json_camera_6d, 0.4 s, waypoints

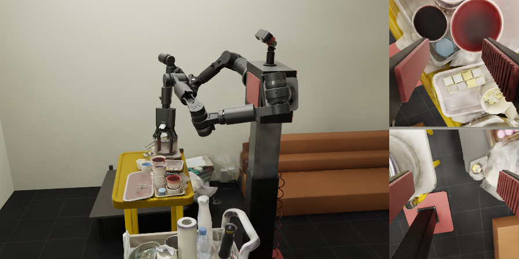R -176 -81 2238, -9 93 35, 6 -35 94, 81. L -152 104 1805, -4 97 22, -96 -10 28, 55. Camera 883, 0 -94 -34
{"right": {"position": [-0.176, -0.081, 2.238], "rotation": [-0.995, -0.101, 0.021, 0.055, -0.349, 0.935], "gripper": 0.081}, "left": {"position": [-0.152, 0.104, 1.805], "rotation": [-0.294, 0.203, -0.934, -0.955, -0.099, 0.279], "gripper": 0.055}}

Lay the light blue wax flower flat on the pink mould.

{"right": {"position": [-0.186, -0.050, 2.122], "rotation": [-0.947, -0.248, 0.202, 0.280, -0.335, 0.900], "gripper": 0.081}, "left": {"position": [-0.112, 0.119, 1.853], "rotation": [-0.312, 0.194, -0.930, -0.949, -0.106, 0.296], "gripper": 0.056}}
